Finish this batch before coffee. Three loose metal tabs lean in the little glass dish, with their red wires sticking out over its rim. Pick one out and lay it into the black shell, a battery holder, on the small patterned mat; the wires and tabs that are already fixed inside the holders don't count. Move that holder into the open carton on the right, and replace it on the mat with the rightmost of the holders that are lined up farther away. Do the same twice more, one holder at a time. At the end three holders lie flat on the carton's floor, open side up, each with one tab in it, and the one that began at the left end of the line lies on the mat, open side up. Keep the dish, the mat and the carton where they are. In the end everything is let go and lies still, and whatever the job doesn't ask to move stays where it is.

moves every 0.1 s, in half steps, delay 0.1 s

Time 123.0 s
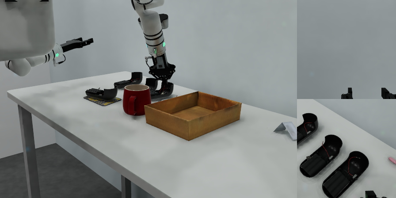C517 R516575534521585549597488480000e497492441 L435546609562484577577497437062e382514516

R486494502
R485496503e508490503
R486496502e508488503
R496492505
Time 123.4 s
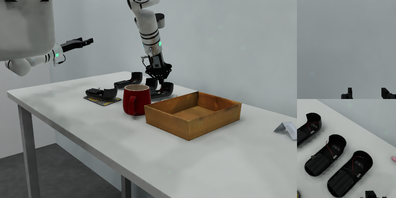C517 R512574535520585548597488481000e497492442 L435546609562484577577497437062e382514516

R503496502
R506498499
R506498499
R504500498
R504500498
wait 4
R475496506503488500500
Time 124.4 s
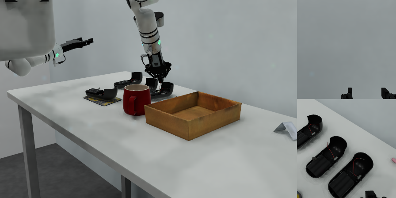C517 R512573535521585549597488481000e497491442 L435546609562484577577497437062e382514516

R451494515505478496500
R433492521508472496500
R427492522506470495500
R442494516504478498500
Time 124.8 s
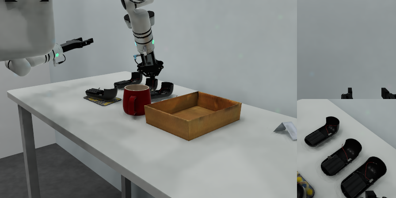C517 R502572538514583555599484498000e498492441 L435546609562484577577497437062e382514516

R441494517506478499500
R431492520507472498500e504490505
R439494516506478499500e504488508
R447488520505478496500
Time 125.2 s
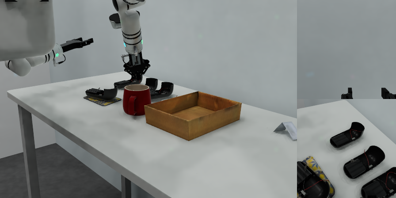C517 R490571541506580559598483514000e498492441 L435546609562484577577497437062e382514516

R440488519506474495500
R441490517506478499500
R438492518506476499500
R431492520505472496500
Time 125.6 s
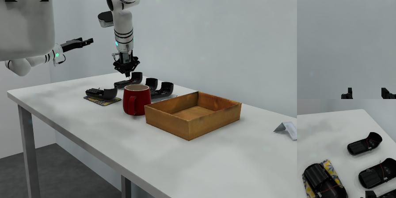C517 R480570544499578562593479529000e497491443 L435546609562484577577497437062e382514516

R439492516506478499500
R441492517506478499500e494482521
R434492517505474496500e492478527
R447486520505480496500
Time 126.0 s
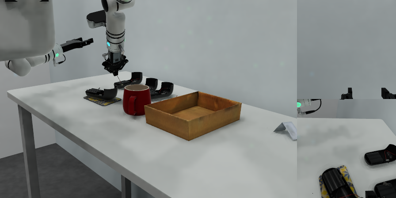C517 R467568547489576564586476544000e495489446 L435546609562484577577497437062e382514516

R445498518507478498500
R434510517505472496500
R442508513504480501500
R460520509504486501500
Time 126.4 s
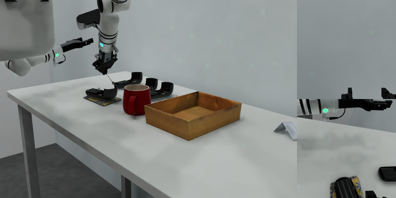C517 R457569550481574564577472557000e492487450 L435546609562484577577497437062e382514516

R478536503503488500500e476504514
R477538500502490501500e475508513
R484518505502494501500
R489518501
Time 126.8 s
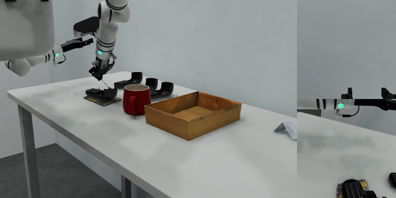C517 R455575550477574563572469562000e488489452 L435546609562484577577497437062e382514516

R493518499
R494520498
R493516499
R493510499
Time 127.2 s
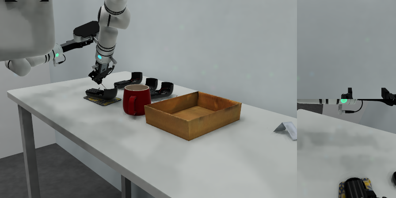C517 R455579550477574563572469562000e485491452 L435546609562484577577497437062e382514516

R493510499
R497512500
R496516499
R494510498
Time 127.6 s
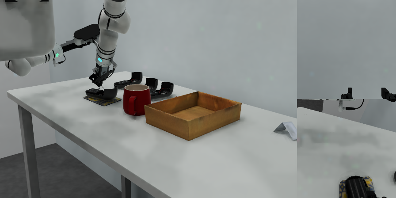C517 R455581550477574563572469562000e484492452 L435546609562484577577497437062e382514516

R491506498e499496504
R494502501
R501496506
R503496502
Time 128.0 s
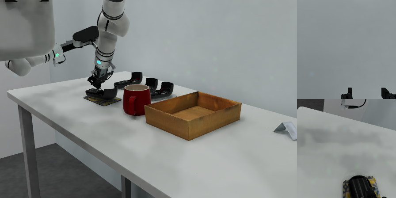C517 R454582550476574563572470562000e483493452 L435546609562484577577497437062e382514516

hold
hold
hold
hold
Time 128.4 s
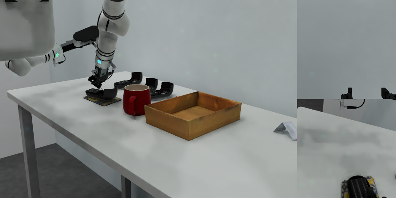C517 R454582550476574563572470562000e483492452 L435546609562484577577497437062e382514516

R500500500500500500514
R499500502502500501511
R499500502500500500509
hold
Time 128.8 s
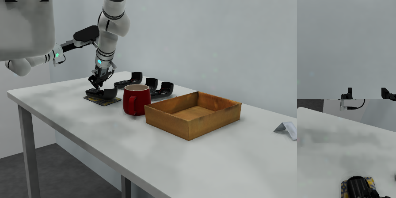C517 R454582550477574564573470561012e483493452 L435546609562484577577497437062e382514516

R496500499
hold
R496486499499506502500
R494472501498512503500
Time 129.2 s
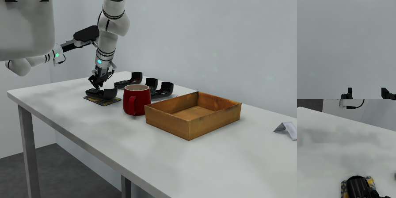C517 R453582549477575563576473560012e484490453 L435546609562484577577497437062e382514516

R504458508497516500508
R514456508496524502508
R518464496493528502505
R525474487492528501500
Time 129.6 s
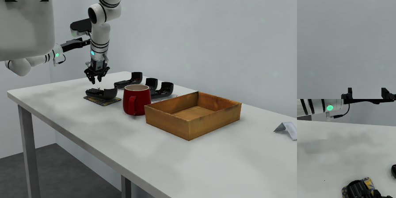C517 R453574549484576563586480546019e487485455 L435546609562484577577497437062e382514516

R533488477490530503500
R532494475491532505500
R532498475491532505500
R531498476491532505500
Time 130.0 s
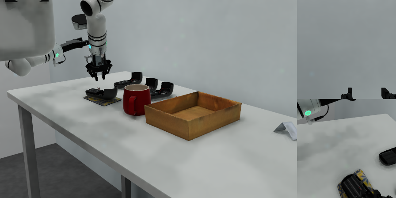C517 R458573544495580559595486527019e490485453 L435546609562484577577497437062e382514516

R530498475489532507500
R528498474489532507500
R528498474489534507500
R528498474489532507500e503482510
